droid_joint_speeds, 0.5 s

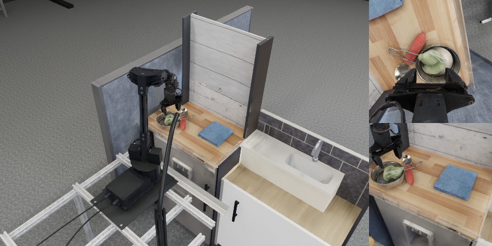R joints 26 12 22 6 53 -49, 282 139 72, 4 3 -100, -94 35 -3, 56. Camera -513 -596 902, 59 49 -64, 64 -77 0

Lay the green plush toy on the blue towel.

[0.04, 0.07, 0.03, 0.01, -0.07, -0.09, 0.00]
